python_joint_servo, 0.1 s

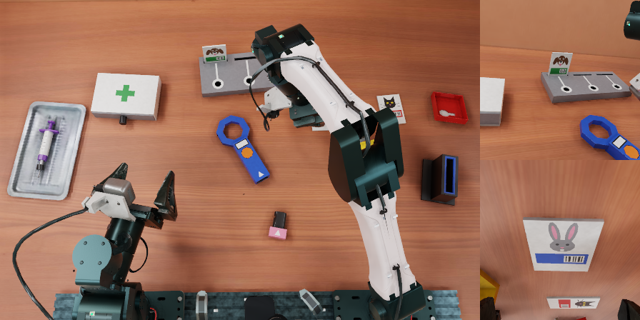R joints 25 141 123 -86 27 -63, 416 -139 66, 1 -49 -87, 100 2 0, 71. L joints -3 2 1 -5 12 -10, 237 205 179, 96 -25 -8, -23 -95 21, 96. Camera 22 29 897, 32 1 -95, -1 -100 -1
right.servo_j([0.442, 2.455, 2.155, -1.502, 0.469, -1.096])
right.gripper.move(0.071)
left.servo_j([-0.053, 0.035, 0.025, -0.081, 0.217, -0.179])
left.gripper.move(0.096)

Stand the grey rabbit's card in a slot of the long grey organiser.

right.servo_j([0.412, 2.430, 2.026, -1.400, 0.481, -1.127])
right.gripper.move(0.072)
